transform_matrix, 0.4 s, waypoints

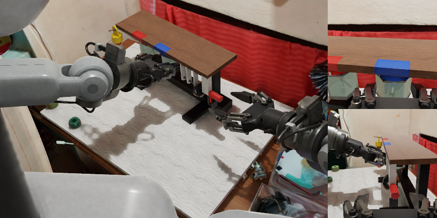R 462 -200 168, 67 70 -26, 72 -69 0, 72. L 640 -67 154, 77 -51 -39, -55 -83 0, 60. Camera -123 -199 736, 69 16 -70, 12 -99 -12
right matrix: 0.182 0.724 0.665 0.462 0.188 -0.690 0.699 -0.200 0.965 -0.002 -0.261 0.168; gripper: 0.072
left matrix: 0.323 -0.550 0.770 0.640 -0.213 -0.835 -0.508 -0.067 0.922 0.001 -0.387 0.154; gripper: 0.060

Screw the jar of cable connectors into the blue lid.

right matrix: 0.181 0.723 0.666 0.462 0.187 -0.690 0.699 -0.200 0.965 -0.002 -0.261 0.168; gripper: 0.073
left matrix: 0.321 -0.548 0.773 0.640 -0.211 -0.837 -0.505 -0.067 0.924 -0.001 -0.383 0.154; gripper: 0.058
